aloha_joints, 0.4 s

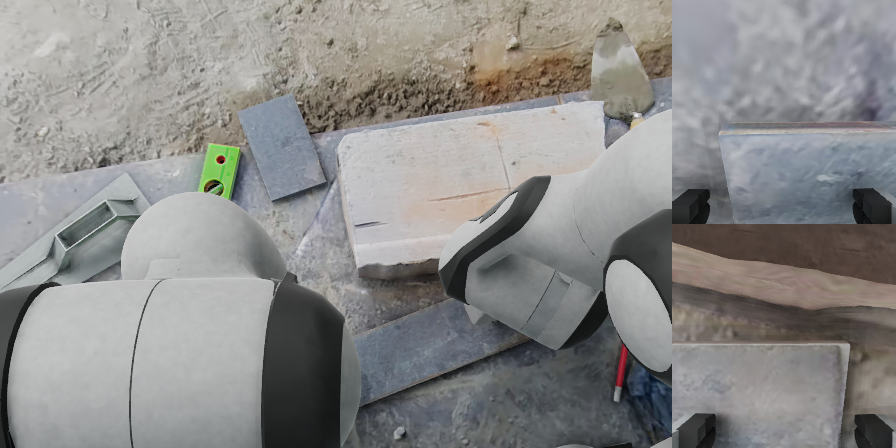R joints 3 17 7 -166 49 172 -5, 264 -199 18, -16 11 -98, 17 -98 -13, 78. L joints -4 16 -8 -167 -37 153 57, 200 141 21, -45 -23 -86, 27 -96 11, 78. Camera 105 96 1059, 29 -5 -96, -17 -99 0
[-0.065, 0.275, -0.143, -2.911, -0.653, 2.669, 0.997, 1.00, 0.047, 0.292, 0.114, -2.900, 0.848, 3.008, -0.090, 1.00]

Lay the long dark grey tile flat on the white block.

[-0.061, 0.302, -0.143, -2.891, -0.656, 2.670, 1.008, 1.00, 0.064, 0.311, 0.096, -2.887, 0.843, 3.007, -0.093, 1.00]
